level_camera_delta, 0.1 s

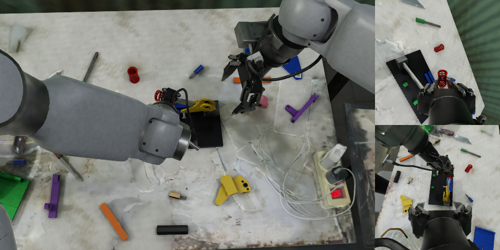R 91 806 373, -36 93 -9, -19 2 98, 88. L -45 880 403, 3 79 61, 35 -58 74, 26. Camera 996, 0 94 35, 100 0 0

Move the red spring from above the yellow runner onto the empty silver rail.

R500500500500500500499 L488492498500500500474
